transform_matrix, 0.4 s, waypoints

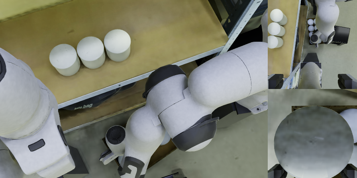R -24 104 175, -13 -1 -99, 24 -97 -2, 76. L 8 211 905, 2 1 -100, -99 -13 -2, 78. Camera -130 93 1409, 28 -10 -95, -34 -94 0
right matrix: 0.963 0.240 -0.126 -0.024 0.240 -0.971 -0.014 0.104 -0.125 -0.016 -0.992 0.175; gripper: 0.076
left matrix: 0.133 -0.991 0.023 0.008 -0.991 -0.133 0.011 0.211 -0.008 -0.025 -1.000 0.905; gripper: 0.078

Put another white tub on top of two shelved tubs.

right matrix: 0.978 0.134 -0.159 0.005 0.136 -0.991 -0.001 0.111 -0.158 -0.021 -0.987 0.333; gripper: 0.060
left matrix: 0.133 -0.991 0.023 0.008 -0.991 -0.133 0.012 0.211 -0.009 -0.025 -1.000 0.905
